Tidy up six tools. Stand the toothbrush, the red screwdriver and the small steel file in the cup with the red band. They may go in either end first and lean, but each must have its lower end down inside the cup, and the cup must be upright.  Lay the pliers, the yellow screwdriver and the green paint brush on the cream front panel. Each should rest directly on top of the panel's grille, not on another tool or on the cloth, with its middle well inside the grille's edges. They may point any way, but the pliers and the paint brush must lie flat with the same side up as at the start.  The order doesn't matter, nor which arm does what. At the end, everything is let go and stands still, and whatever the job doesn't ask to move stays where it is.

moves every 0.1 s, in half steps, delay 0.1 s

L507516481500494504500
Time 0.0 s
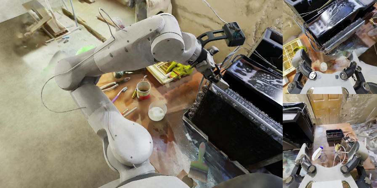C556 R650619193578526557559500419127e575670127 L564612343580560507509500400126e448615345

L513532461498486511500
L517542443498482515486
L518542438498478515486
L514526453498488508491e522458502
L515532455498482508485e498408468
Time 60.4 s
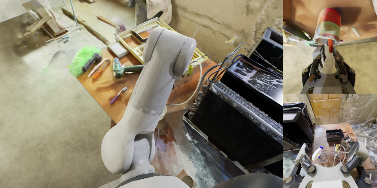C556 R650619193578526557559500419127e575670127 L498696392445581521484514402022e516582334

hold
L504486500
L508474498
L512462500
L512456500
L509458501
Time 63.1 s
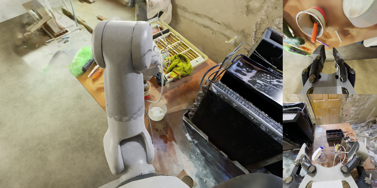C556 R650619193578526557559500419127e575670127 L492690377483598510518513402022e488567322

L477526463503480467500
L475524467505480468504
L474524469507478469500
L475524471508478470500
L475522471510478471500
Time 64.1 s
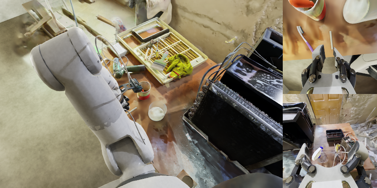C556 R650619193578526557559500419127e575670127 L481701365529591530556509418025e460570316

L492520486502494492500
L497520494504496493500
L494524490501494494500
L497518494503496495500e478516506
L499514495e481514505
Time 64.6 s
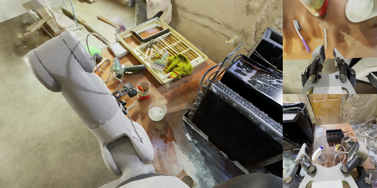C556 R650619193578526557559500419127e575670127 L478706363533588535561508422025e455574319

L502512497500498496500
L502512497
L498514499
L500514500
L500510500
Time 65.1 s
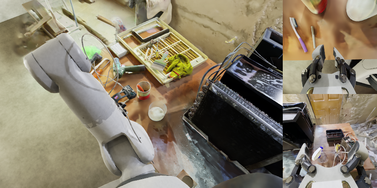C556 R650619193578526557559500419127e575670127 L478709362535587536563507422025e452577320

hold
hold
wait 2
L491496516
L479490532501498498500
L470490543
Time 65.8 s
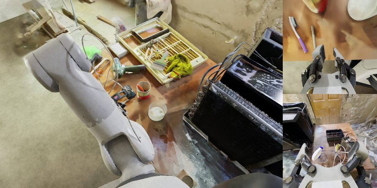C556 R650619193578526557559500419127e575670127 L477710364535587536563507422025e452578321

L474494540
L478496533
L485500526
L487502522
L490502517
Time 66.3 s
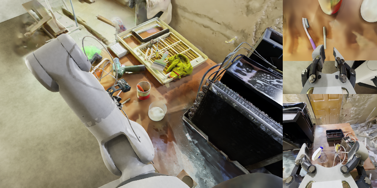C556 R650619193578526557559500419127e575670127 L472708372535586537563507423025e451579322

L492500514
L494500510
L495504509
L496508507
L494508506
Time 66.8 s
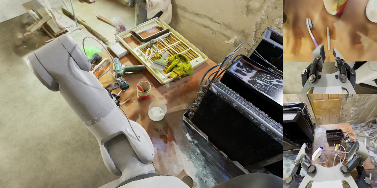C556 R650619193578526557559500419127e575670127 L470709375535586537563507423025e451580324

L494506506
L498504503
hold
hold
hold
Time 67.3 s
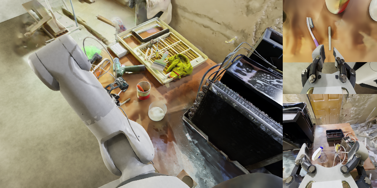C556 R650619193578526557559500419127e575670127 L469710376535586537563507423025e450582325

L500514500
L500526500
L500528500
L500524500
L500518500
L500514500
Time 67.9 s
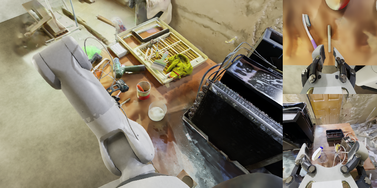C556 R650619193578526557559500419127e575670127 L469715376535586537563507423025e450585328

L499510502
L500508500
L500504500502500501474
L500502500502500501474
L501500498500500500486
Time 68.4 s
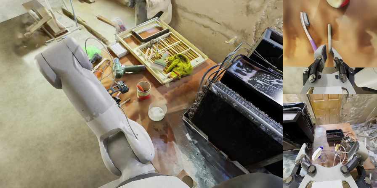C556 R650619193578526557559500419127e575670127 L469717377535586537563508423010e449587330

L499500497498500499493
L501500498498500499493
L501500498499500502493
L501490498
L498480499
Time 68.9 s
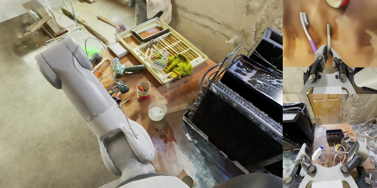C556 R650619193578526557559500419127e575670127 L469717376534586537563508423007e449586329

L499466502
L499458502
L501460503
L501466503
L502480501
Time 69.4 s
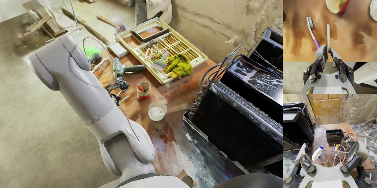C556 R650619193578526557559500419127e575670127 L469709376534587537563508423007e451581324

L500492500
hold
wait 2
L506476497497504505493
L513452494492508509493
L523440493490514517493
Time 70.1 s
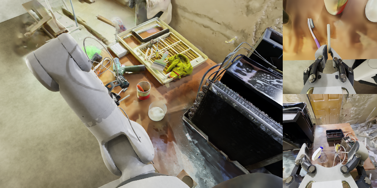C556 R650619193578526557559500419127e575670127 L470705375533588534562507422007e453577321

L529442489489518523493
L539446486486522527493
L539448486487522530493
L538450490489524531493
L537454492489524531493
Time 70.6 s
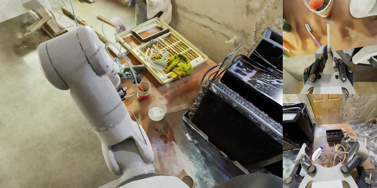C556 R650619193578526557559500419127e575670127 L477691371516597518547509412007e467566313

L537460501491522532493e559482491
L534464509492522533493e559488498
L534468518492522533493
L532470524494522534493
L532476533496520535493
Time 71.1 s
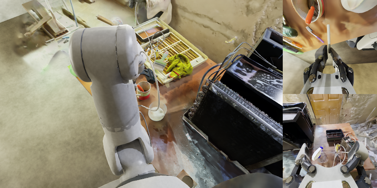C556 R650619193578526557559500419127e575670127 L485682371489599508527511404007e484563312

L532480537496520535493
L527486544498520536493
L526490546499518534493
L519494530499510521493e532516524
L517498526502508517493e521514519
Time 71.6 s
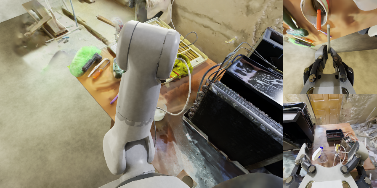C556 R650619193578526557559500419127e575670127 L491678381461592509508513401007e503566318

L516500528502510517493
L517500526500510516493
L511500520499508513493
L509502517500506512493
L508502514501504510493
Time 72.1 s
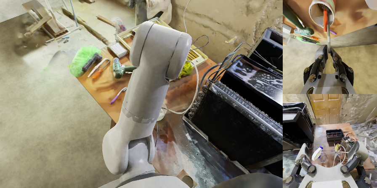C556 R650619193578526557559500419127e575670127 L493677386450585513499514401007e509570322

L507502511500504507493
L505500508
L503502506500502504493
L504504509501502505493
L507508509501502505493e502510513
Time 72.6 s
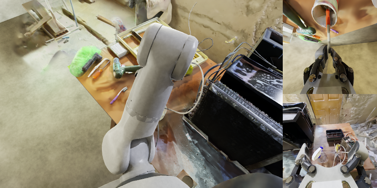C556 R650619193578526557559500419127e575670127 L494678388445582514496515401007e513572324

L506506506e497506512
L505504503
hold
hold
hold
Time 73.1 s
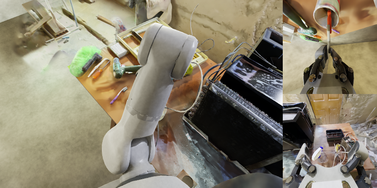C556 R650619193578526557559500419127e575670127 L495679390444581515495515401007e513574325

hold
L503514499
L507528500
L509542501
L509548501
L507548500
L509544501
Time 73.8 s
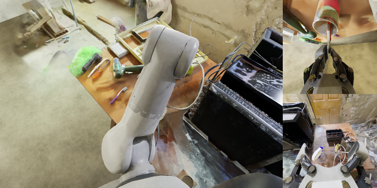C556 R650619193578526557559500419127e575670127 L497687390444581515495515401007e516578329

L507536500
L507530500
L504524500
L504518500e496510514
L502510501500502500514
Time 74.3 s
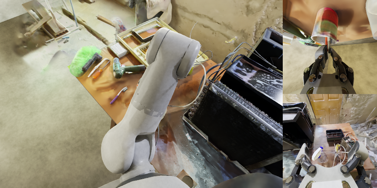C556 R650619193578526557559500419127e575670127 L498695390443581515495515401007e518582333

L502504501500502500510
L502500501500500500507
hold
hold
hold
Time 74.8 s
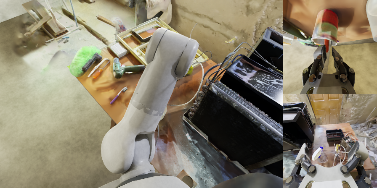C556 R650619193578526557559500419127e575670127 L498696390443581515495515401016e517582334

L505488499
L508476498
L512462503
L512454503
L511456502
L510460503
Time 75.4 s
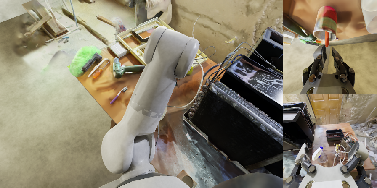C556 R650619193578526557559500419127e575670127 L501689389443581515495514401016e517579331

L505476503
L502490504
hold
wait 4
L491494499500496493500
L482488499499490486500
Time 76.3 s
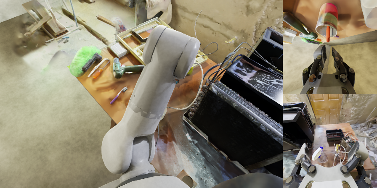C556 R650619193578526557559500419127e575670127 L501684390444582515495515401016e515577329

L469496498499484478500
L463508497499480474500
L457514493500478472505
L456518495501476470505
L456520495502476469505
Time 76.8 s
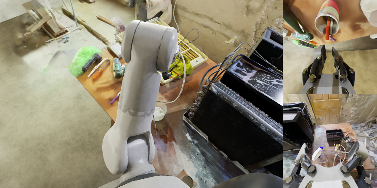C556 R650619193578526557559500419127e575670127 L494685390461592508514514402019e502573329

L456520495504476470500
L456520492506476471500
L456522492507476472500
L457524491508476470505
L458522489508476470505e429500491
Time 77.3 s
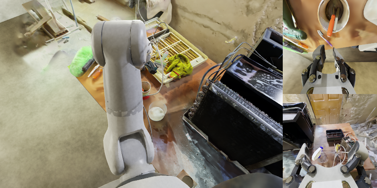C556 R650619193578526557559500419127e575670127 L484689389486599508537513408023e486571329

L459522487509476473506e431502487
L462524489512476472500
L463524488514476473500
L460524486512476475500
L461524484514476476500
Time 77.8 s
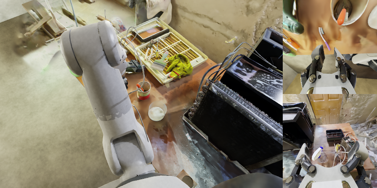C556 R650619193578526557559500419127e575670127 L474694388509598520559511420030e471571325

L461524484517476475500
L463526480516476477500
L463528480517476480500
L468530483516480481500
L472532484515482483500
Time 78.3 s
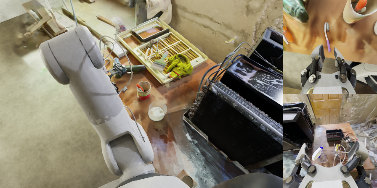C556 R650619193578526557559500419127e575670127 L465699386522589540576510436030e460574323

L484522488508490491500
L489522487504494493500
L491522495507494492500e475520504
L491526492505492496500
L496518495503494495500
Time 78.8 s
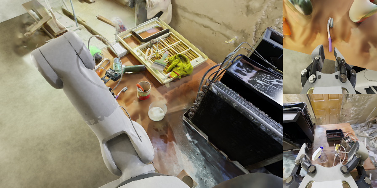C556 R650619193578526557559500419127e575670127 L460704384525583549582509444030e454578324

L501514494
L500514496
L498514499503500499500
L498514499
L499514497
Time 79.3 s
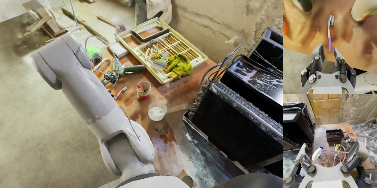C556 R650619193578526557559500419127e575670127 L459708384526582551584508446030e451581325

L501510498
L501506498
hold
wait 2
L502514501
L501528503
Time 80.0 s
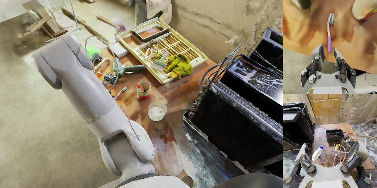C556 R650619193578526557559500419127e575670127 L459710384526582551584508446030e451583327

L500530500
L500526500
L500518500
L500514500
L500510500
